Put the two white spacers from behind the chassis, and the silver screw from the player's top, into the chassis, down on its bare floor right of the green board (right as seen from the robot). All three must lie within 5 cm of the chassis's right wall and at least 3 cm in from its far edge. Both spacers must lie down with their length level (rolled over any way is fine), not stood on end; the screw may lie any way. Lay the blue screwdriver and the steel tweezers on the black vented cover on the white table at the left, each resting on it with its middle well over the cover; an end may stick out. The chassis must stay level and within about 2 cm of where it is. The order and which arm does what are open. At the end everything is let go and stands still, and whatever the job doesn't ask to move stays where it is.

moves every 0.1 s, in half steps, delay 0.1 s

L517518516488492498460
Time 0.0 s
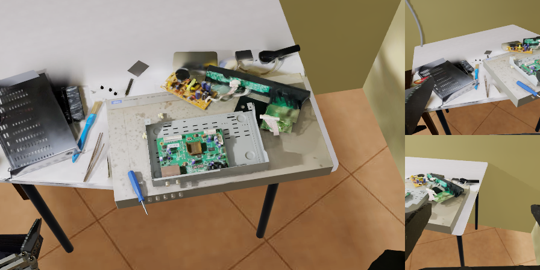C558 R589668339465523591593498536101e620676186 L429665319515525596599504483101e436676166

L537536532474486497460
L544514527484494499460e446490528
L546514525486496499460
L542536533476486497464
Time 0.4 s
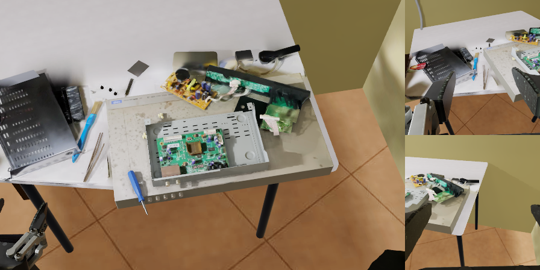C558 R589668339465523591593498536101e620676186 L433669324508537593600500492054e428675172

L543532521480494500476e378420551
L544530523480494500491e398442584
L545538531474488499500
L540522524482496500500
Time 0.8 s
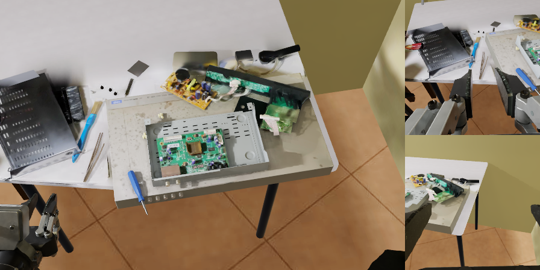C558 R589668339465523591593498536101e620676186 L439677329500551586600497502024e406663184

L539518530484494499500e458490610
L538534536476486497500e473506646
L533520529484492501500
L537518532484492499500
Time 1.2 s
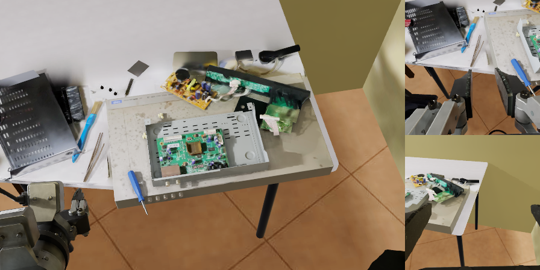C558 R589668339465523591593498536101e620676186 L447682334495564577599496510024e399664209

L542534535476486497500e531536634
L537520532484494497500e511504602
L532518535484492499500
L534532535474484497500
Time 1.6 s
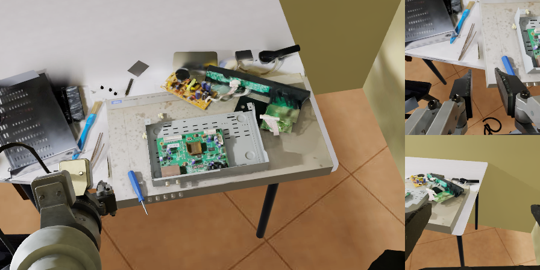C558 R589668339465523591593498536101e620676186 L453688339490574566598497518024e402667230

L537522530482492497500e476424603
L508514530487492506500e468396591
L523526527482490500500
L522522531481490502500
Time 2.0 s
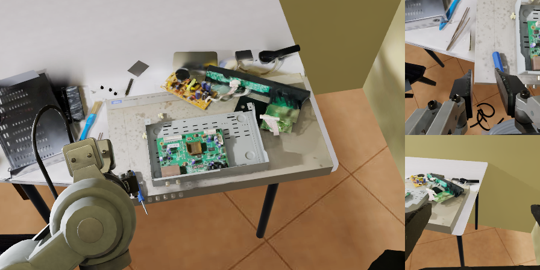C558 R589668339465523591593498536101e620676186 L461694344488583554596497526024e401655249

L510510522489492502500e501436557
L504508519493494503500
L509512514492494500500
L514514513490494498500
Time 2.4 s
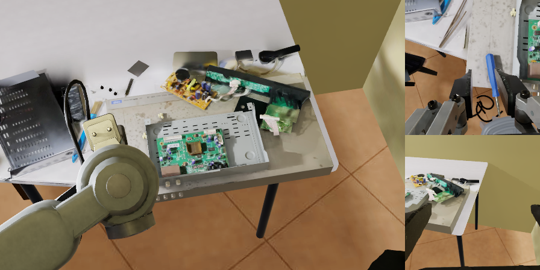C558 R589668339465523591593498536101e620676186 L464697348485588546595500531024e402644262

L507508514494496501500
L506508513494496501500e507466528
L508508510494496501500e507462528
L504504513496496501500
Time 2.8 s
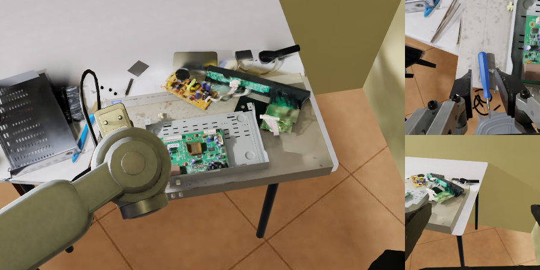C558 R589668339465523591593498536101e620676186 L466699350485590540594501534024e404640268

L508506510494496499500
L505506507e504466519
L501502504e498466512
L493496505
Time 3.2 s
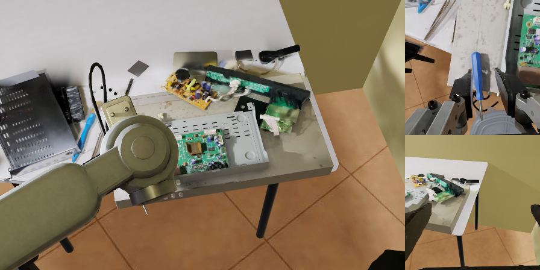C558 R589668339465523591593498536101e620676186 L468700351485592537593501536024e406636272

L496498501
hold
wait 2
L495504503
L495510503
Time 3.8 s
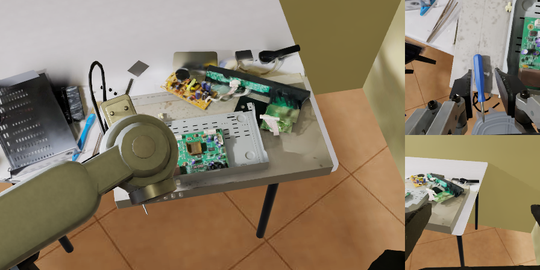C558 R589668339465523591593498536101e620676186 L468700352484591537593501536024e406633272

L495512503e497472506
L496516501e496462507
L489512506
L491510504500498502500
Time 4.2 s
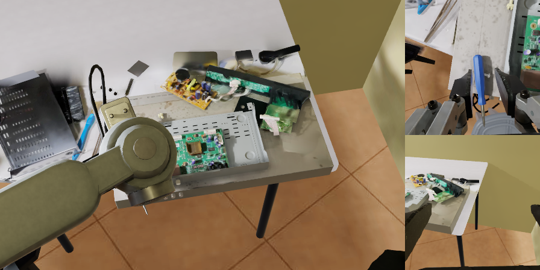C558 R589668339465523591593498536101e620676186 L467703352484592537593501536024e405630273

L493510505
L497512506e502470509
L498514502e502464511
L493510505
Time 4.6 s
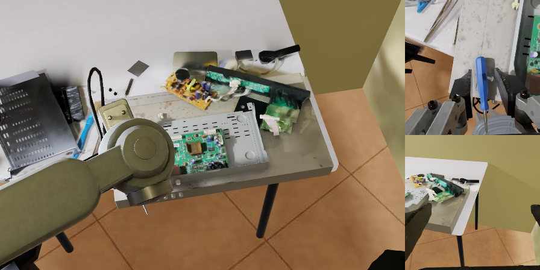C558 R589668339465523591593498536101e620676186 L466705353484592537593501537024e405627274

L495512505
L499512506
L499514504e504482509
L499516504e506478509
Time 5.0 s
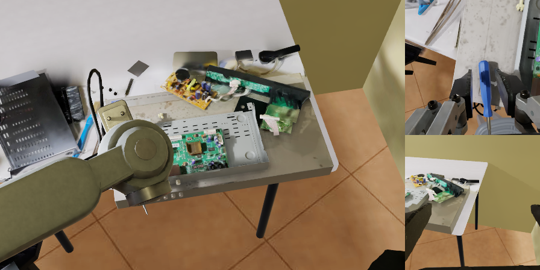C558 R589668339465523591593498536101e620676186 L466707354484591537593502537024e405625274

L495510505
L499510506
L501512506
L499512504
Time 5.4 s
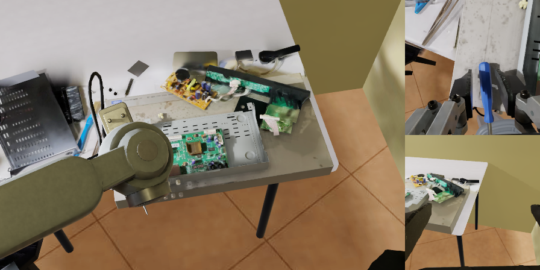C558 R589668339465523591593498536101e620676186 L465709355484591537593502537024e406622275

L500514502e505488507
L502512500e505486507
L500510502
L498514500
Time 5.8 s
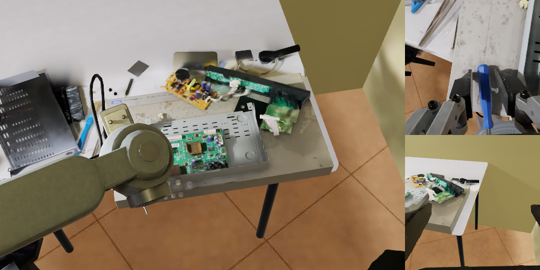C558 R589668339465523591593498536101e620676186 L465711355484591537593502537024e406621276

L498516498
L500500500500500500500
L500500500
hold
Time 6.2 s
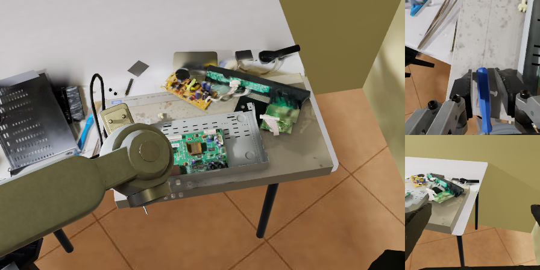C558 R589668339465523591593498536101e620676186 L465711356484591538593501537024e407621276

hold
L500502500500500500477
L500502500500500500477
L500502500500500500486
L500502500500500500489
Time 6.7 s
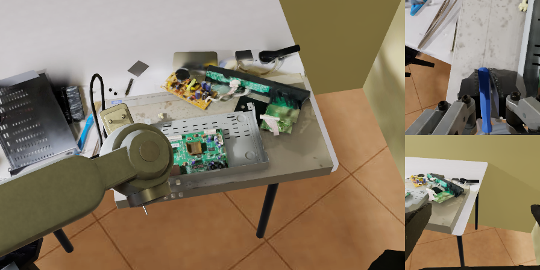C558 R589668339465523591593498536101e620676186 L465711356484591538593501537012e407621276

L500502500500500500489
L500500500500500500489
L503490494
L504478491
L482460507
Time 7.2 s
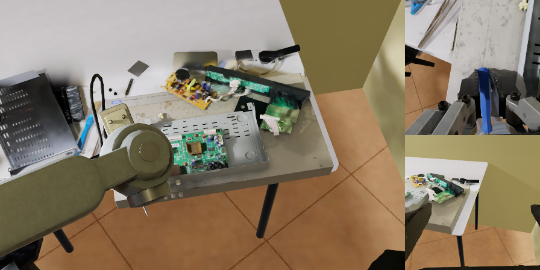C558 R589668339465523591593498536101e620676186 L465710355484591538593501537012e406621276

L462446527
L467460524
L489480512
L502496500
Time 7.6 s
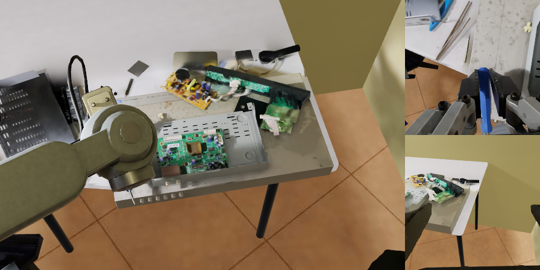C558 R589668339465523591593498536101e620676186 L460703358483591538593501537012e404618274

L502496500
L502496500
L504496501
L504496501
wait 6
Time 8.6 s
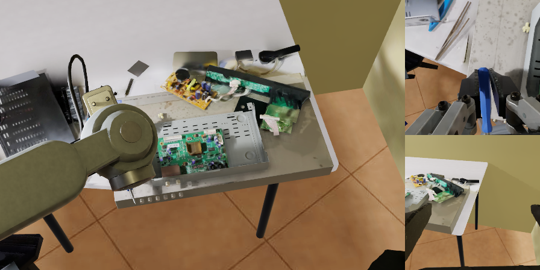C558 R589668339465523591593498536101e620676186 L461703358484591538593501537012e404618274

hold
L475502515
L449504531
L426504543
L450502527
L452502525
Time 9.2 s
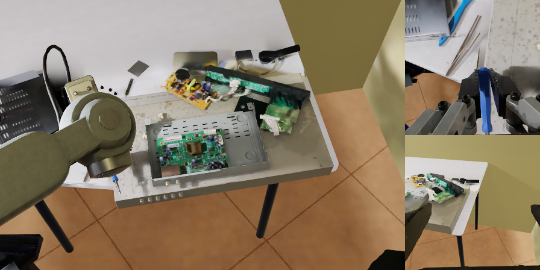C558 R589668339465523591593498536101e620676186 L453703363484591538593501536012e403617272

L445504532
L425506540
L448504526
L450504525
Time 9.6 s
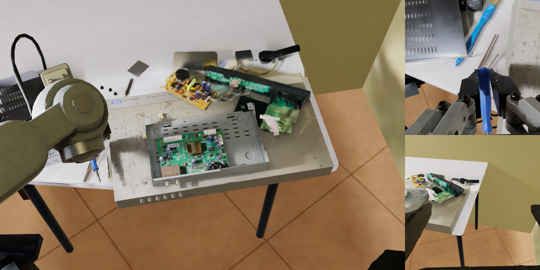C558 R589668339465523591593498536101e620676186 L443704369484591538593501536012e402617271

L445504532
L427504541
L448504524
L448504524
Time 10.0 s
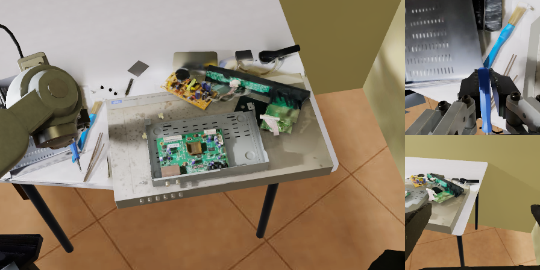C558 R589668339465523591593498536101e620676186 L433704376484591538593501536012e401617271

L445506532
L427506541
L451506523
L453506521
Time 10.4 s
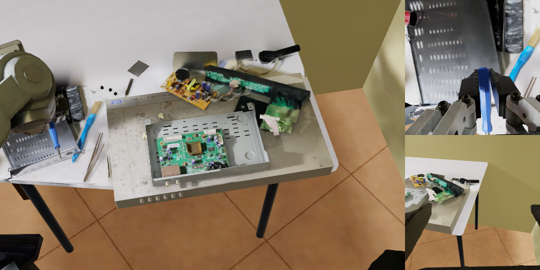C558 R589668339465523591593498536101e620676186 L423704382484591538593501536012e402617272

L445508530
L425508538
L449508523e515484517
L454522517e518488522
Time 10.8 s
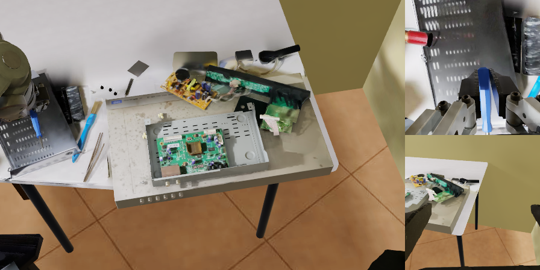C558 R589668339465523591593498536101e620676186 L414705388485591538593501536012e404617274

L448530526
L442530525
L459550510
L479570502
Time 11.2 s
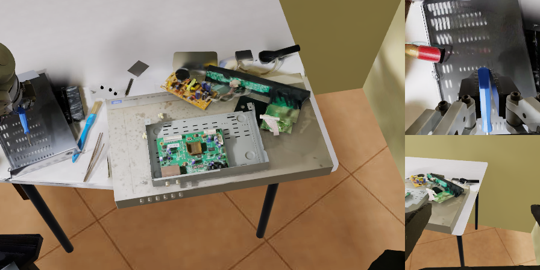C558 R589668339465523591593498536101e620676186 L406710393484591539593501536012e408617278

L491560496e519510518
L493534495e515496515
L490506500497500504514
L491500502500498502514
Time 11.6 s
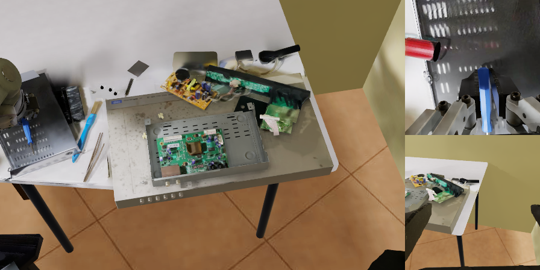C558 R589668339465523591593498536101e620676186 L405719393484591537593501536013e410619280

L494500501500498500512
L494500499
L494502499
L494502499
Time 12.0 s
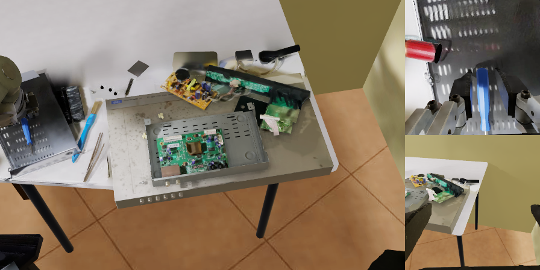C558 R589668339465523591593498536101e620676186 L405719393484591537593501537025e411619281

L494502499
L496472499
L496442499
L516430489502516500500
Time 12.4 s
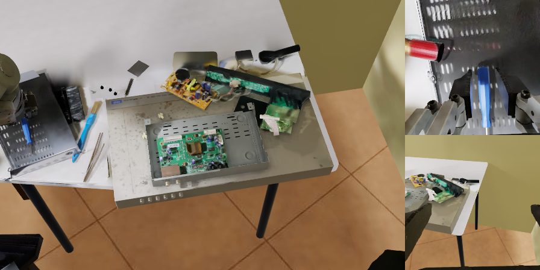C558 R589668339465523591593498536101e620676186 L405716393484592536593502537025e410617280

L536438472502532500500
L529470475500522500500
L512492490500508500500e497480495
L503504496e504488503
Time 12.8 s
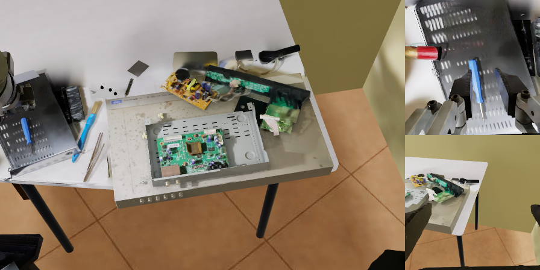C558 R589668339465523591593498536101e620676186 L409706390489591539597501524025e405611275

L494502497
hold
hold
L518502479500508500494
L541502457500518500494
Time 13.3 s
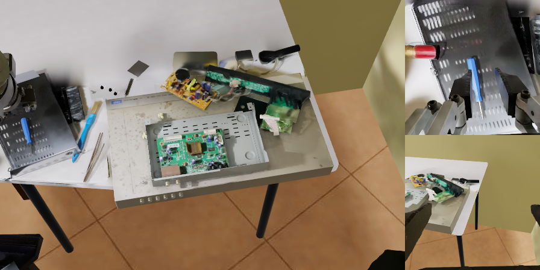C558 R589668339465523591593498536101e620676186 L410706389489591539597502522024e405609274

L548502450498520498495
L553502449498520498500e483468472
L553500447500522500500e485462473
L547502448500520502500
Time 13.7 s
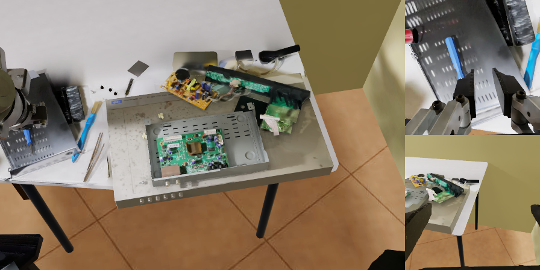C558 R589668339465523591593498536101e620676186 L419706380495591541600501509019e400606268

L547502448498520500500
L551502449498520500500
L546502452500520500500e494470480
L530502469500512500500e503466494
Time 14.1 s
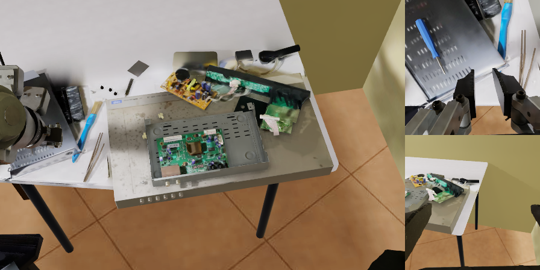C558 R589668339465523591593498536101e620676186 L428706370501591541600501495019e397602263

L518502473500510502500
L521500476500510500500
L523502474498510500500e505476497
L518500481500508500500e510468502
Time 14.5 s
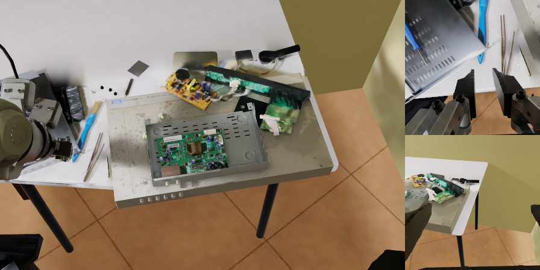C558 R589668339465523591593498536101e620676186 L433706365504591540599501487019e397597261

L513500486500506500500
L509502485500504500500
L509502487500504500500
L511500488500504500500e513470507
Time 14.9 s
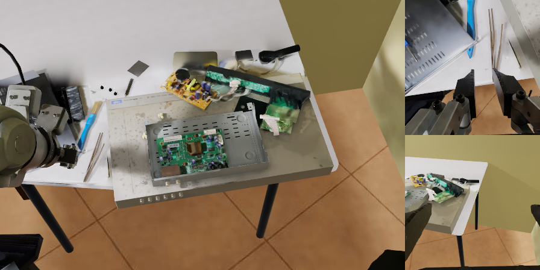C558 R589668339465523591593498536101e620676186 L436706362506591540599501483019e398593261

L510500490500504500500e518464510
L504500491
L499502494
hold
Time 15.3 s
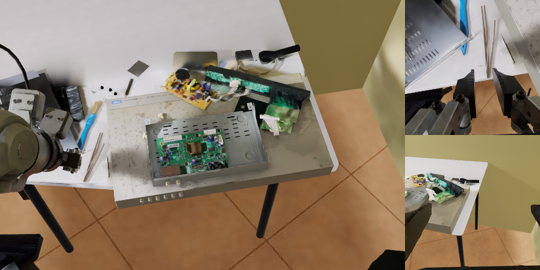C558 R589668339465523591593498536101e620676186 L438706360507591540598501481019e400589262

hold
hold
L509520496500502502500
L518540491
L517554495
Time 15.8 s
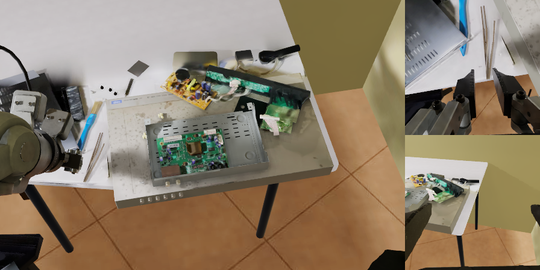C558 R589668339465523591593498536101e620676186 L439708361506591541598502481019e401590263

L509554506
L503550517e523516537
L502548519e523516537
L498536510
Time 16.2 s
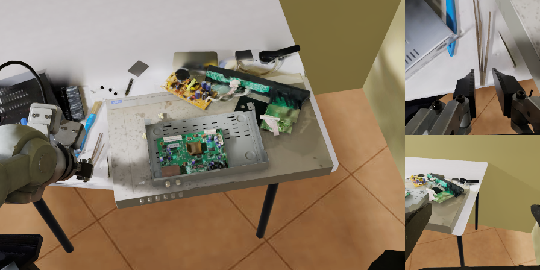C558 R589668339465523591593498536101e620676186 L441717362507591540598502480019e403593269

L497524506
L499510504498500500482
L500506500498500500482
L498506498500500500490
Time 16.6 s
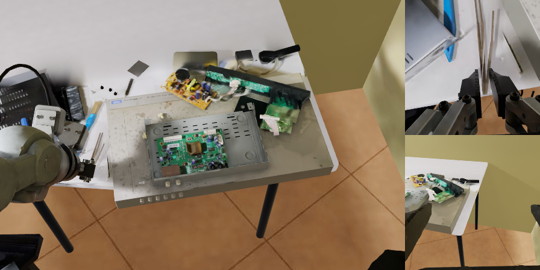C558 R589668339465523591593498536101e620676186 L441721364507591540598502480008e405595272

L500504498
L501504496
L501504496
L496464479
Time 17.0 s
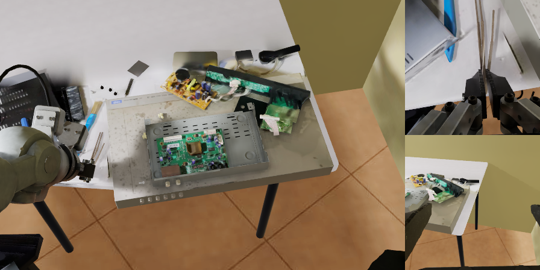C558 R589668339465523591593498536101e620676186 L441721364507591540598502480004e405594271

L493424464
L478416496500484500497
L468434528500468500497
L478466528502480500497
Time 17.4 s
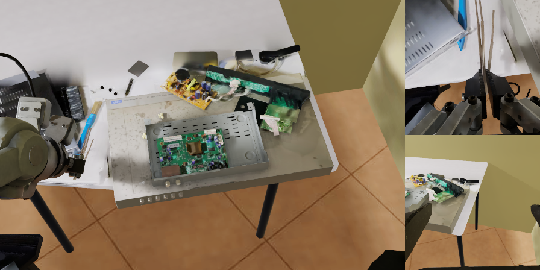C558 R589668339465523591593498536101e620676186 L438709360503592539599501489005e402589265

L493484517
Le506492503
Le505492505
hold
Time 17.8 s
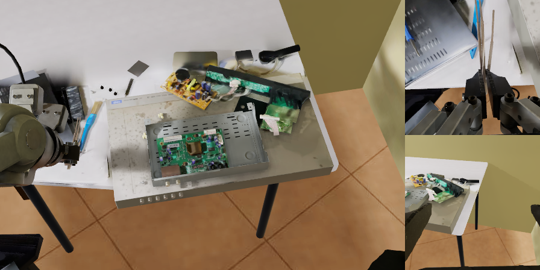C558 R589668339465523591593498536101e620676186 L436706363501591540600501494005e403588265

hold
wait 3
L480500518500486500497
L460500537500472500497
L448500549500468502497
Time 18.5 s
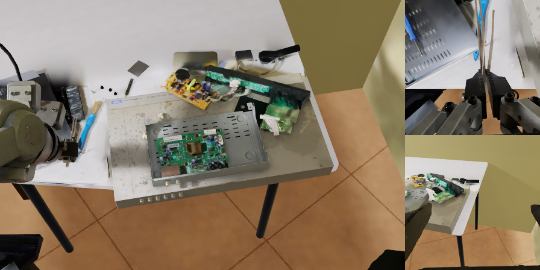C558 R589668339465523591593498536101e620676186 L434706365499592540600501501005e404588267

L448502549500468502497
L450506547500468502497
L453510544500468502497
L462526535500476502497
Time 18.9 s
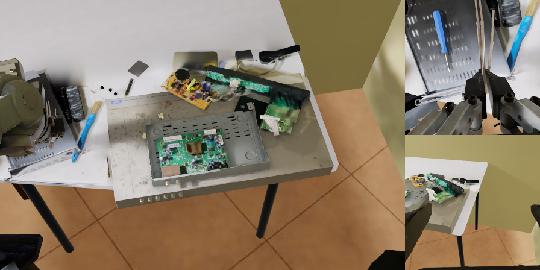C558 R589668339465523591593498536101e620676186 L424706374489592538597501524005e408590273

L470540529502484500497
L479558512500492500497e495558513
L489566502e490564508
L499550496
